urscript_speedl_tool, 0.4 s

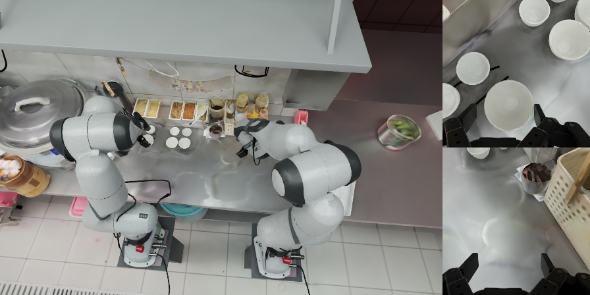R 126 1108 586, -37 90 22, 52 0 85, 88. L -413 1179 669, 22 96 20, 64 1 -77, 83. Camera 1221, 1 88 47, 100 -2 0

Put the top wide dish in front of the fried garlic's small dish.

speedl(in_tool([0.000, 0.000, 0.000, 0.00, 0.00, 0.00]), a=5) # right
rq_move(0) # right
speedl(in_tool([-0.001, -0.001, -0.001, 0.00, 0.00, 0.00]), a=5) # left
rq_move(15) # left
